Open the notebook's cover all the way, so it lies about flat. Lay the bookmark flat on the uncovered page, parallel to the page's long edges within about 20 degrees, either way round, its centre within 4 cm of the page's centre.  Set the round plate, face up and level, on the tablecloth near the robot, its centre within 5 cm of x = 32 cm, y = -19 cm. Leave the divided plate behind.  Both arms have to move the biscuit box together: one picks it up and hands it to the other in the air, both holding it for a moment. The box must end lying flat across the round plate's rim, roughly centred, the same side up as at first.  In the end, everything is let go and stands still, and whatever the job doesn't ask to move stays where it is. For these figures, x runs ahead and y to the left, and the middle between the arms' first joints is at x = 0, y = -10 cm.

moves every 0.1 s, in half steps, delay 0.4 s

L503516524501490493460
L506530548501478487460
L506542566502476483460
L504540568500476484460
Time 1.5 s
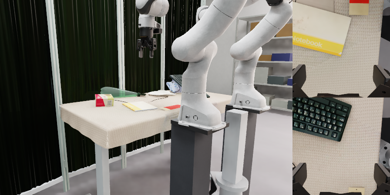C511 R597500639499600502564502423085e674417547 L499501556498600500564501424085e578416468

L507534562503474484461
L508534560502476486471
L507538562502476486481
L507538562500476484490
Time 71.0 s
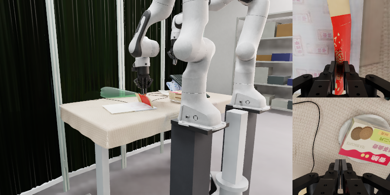C511 R551511639492598485587500450002e647409581 L495557579505600491590500544009e539412514

L484516494
L484516494
L483518493
L483516493
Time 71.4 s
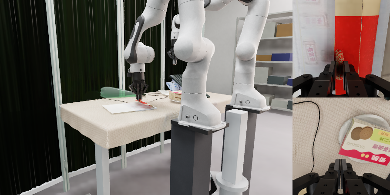C511 R551511639492598485587500450002e647409581 L489564576505600491590500544009e532415518

L488510495
L488512495
L490512496
L490510496
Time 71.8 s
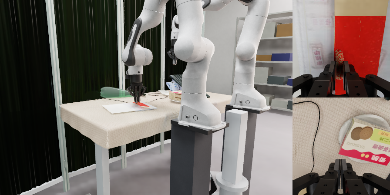C511 R551511639492598485587500450002e647409581 L486567574505600491590500544009e529417520

L488508495
L487510494
L490508496
L496504499
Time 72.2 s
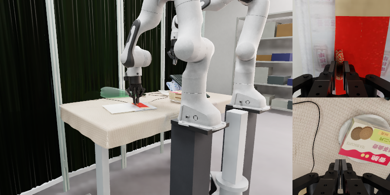C511 R551511639492598485587500450002e647409581 L484569574505600491590500544009e527418521

hold
hold
hold
L500500500500500500521
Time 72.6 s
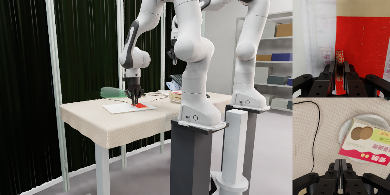C511 R551511639492598485587500450002e647409581 L482571573505600491590500544009e525419522

L500500500500500500521
L500500500500500500521
L500498500500500500512
L500484500
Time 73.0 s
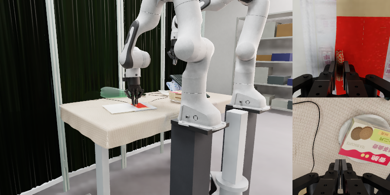C511 R551511639492598485587500450002e647409581 L482571573504600491590500544009e525419522

L500468500
L501436498
L504416498
L504406498
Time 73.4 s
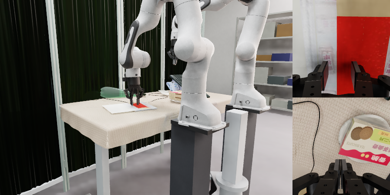C511 R551511639492598485587500450002e647409581 L482570573504600491590500544030e526418521

L505410497
L504452498
L501486498
L501510498
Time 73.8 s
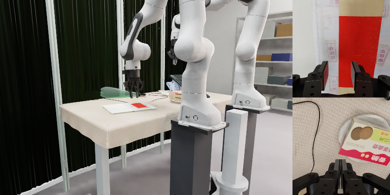C511 R551511639492598485587500450002e647409581 L482557573504600491590501544030e534414515

L499506502
L499500502
hold
hold
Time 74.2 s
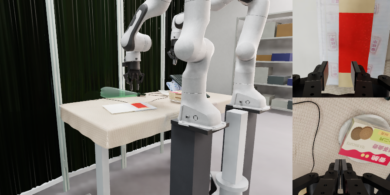C511 R551511639492598485587500450002e647409581 L482548573504600491590500544030e541411510

hold
hold
hold
R500500500500500500540
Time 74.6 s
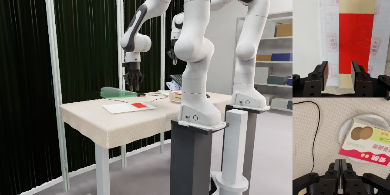C511 R551511639492598485587500450002e647409581 L482548573504600491590500544030e540411510

R500500500500500500540
R500500500500500500540
R500500500500500500536
R500500500500500500528
R500500500500500500519
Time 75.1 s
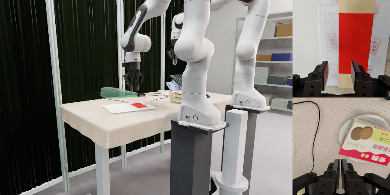C511 R551511639492598485587500450009e647409581 L482548573504600491590500544030e540411510

R500500500500500500510
hold
hold
hold
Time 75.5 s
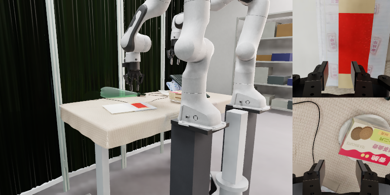C511 R551511639492598485587500450045e647409581 L482548573504600491590500544030e540411510

hold
hold
hold
hold
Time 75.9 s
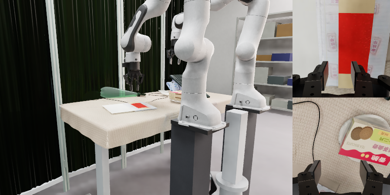C511 R551511639492598485587500450051e647409581 L482548573504600491590500544030e540411510

hold
hold
hold
hold
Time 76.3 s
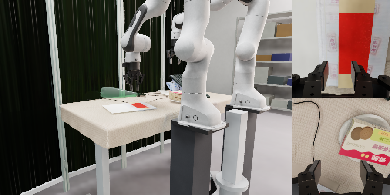C511 R551511639492598485587500450051e647409581 L482548573504600491590500544030e540411510

hold
hold
hold
hold
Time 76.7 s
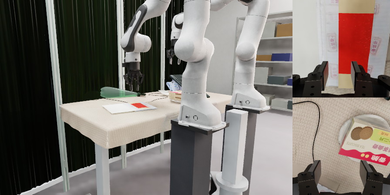C511 R551511639492598485587500450051e647409581 L482548573504600491590500544030e540411510

hold
hold
hold
hold
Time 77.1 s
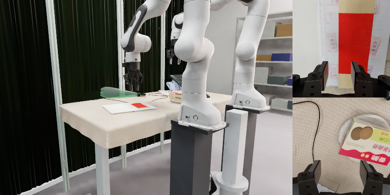C511 R551511639492598485587500450051e647409581 L482548573504600491590500544030e540411510

done
